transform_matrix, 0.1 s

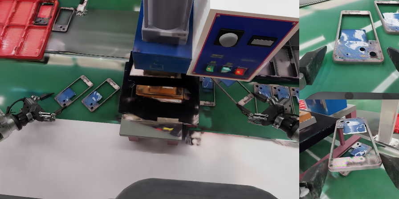R 461 -268 149, 67 65 -37, 69 -72 -1, 77. L 445 465 20, 73 -57 -38, -62 -79 0, 88. Camera 91 43 878, 42 4 -91, 10 -100 0
right matrix: 0.275 0.691 0.668 0.461 0.248 -0.722 0.645 -0.268 0.929 -0.012 -0.370 0.149; gripper: 0.077
left matrix: 0.296 -0.616 0.730 0.445 -0.235 -0.788 -0.569 0.465 0.926 -0.003 -0.378 0.020; gripper: 0.088

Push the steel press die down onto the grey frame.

right matrix: 0.229 0.769 0.597 0.468 0.279 -0.640 0.716 -0.250 0.933 0.003 -0.361 0.161; gripper: 0.063
left matrix: 0.280 -0.670 0.688 0.448 -0.248 -0.742 -0.622 0.438 0.928 0.004 -0.374 0.048
